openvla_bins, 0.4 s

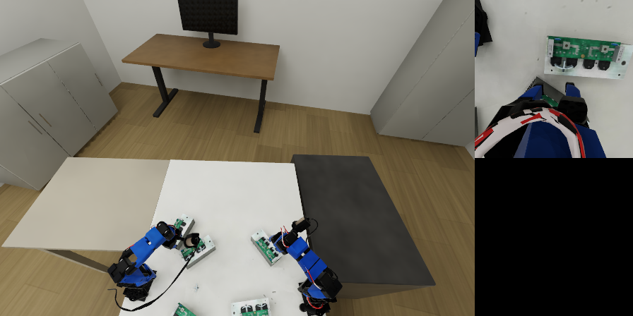R 140 324 733, -12 54 83, 58 72 -38, 31. L -232 318 750, 0 63 78, 31 -74 60, 32. Camera 876, 1 -64 -77

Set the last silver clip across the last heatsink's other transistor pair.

128 128 128 128 128 128 70 147 153 99 130 121 107 70
